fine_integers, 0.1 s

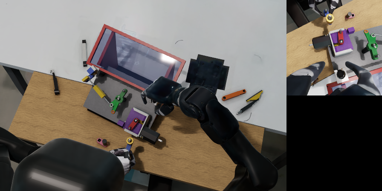R 430 -25 211, -13 18 -98, 41 91 11, 36, tips 2 87 169, 1 142 182, -12 97 120, -32 101 120, -51 103 119. L 316 14 86, 90 -8 -42, -10 -100 -1, 12, tips -13 112 155, -13 153 160, 5 116 106, 20 117 104, 41 119 105. Camera -16 -147 1315, 39 13 -91, 31 -95 0
42999,-2532,21073,-6089,-29048,-2186,3601,172,8736,16878,111,14230,18214,-1198,9666,12007,-3211,10069,11959,-5069,10349,11868,31631,1372,8633,26045,-1320,16674,1221,-1299,11200,15470,-1305,15256,15973,475,11589,10633,2015,11652,10361,4110,11943,10451

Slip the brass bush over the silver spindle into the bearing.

43134,-2114,20652,-6113,-29120,-2371,4120,164,8780,16864,111,14173,18207,-1198,9666,12006,-3211,10069,11959,-5069,10349,11868,33267,743,11415,24946,-2374,17462,0,-1300,11192,15474,-1306,15262,15975,473,11590,10628,2015,11652,10360,4110,11943,10451
